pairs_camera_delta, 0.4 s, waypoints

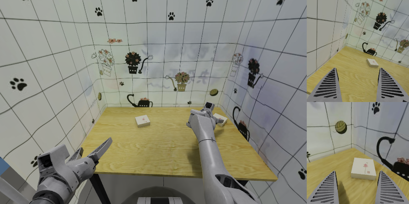R 406 107 846, 62 8 78, 74 28 -61, 119. L -235 177 505, -1 -19 98, 94 -33 -5, 118. Base. Camera 596, -1 -85 -52

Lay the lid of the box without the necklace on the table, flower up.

R: position x=+26 y=+9 z=-2 rotation rx=+0.1 ry=+1.4 rz=+7.5 | L: position x=+0 y=+0 z=+0
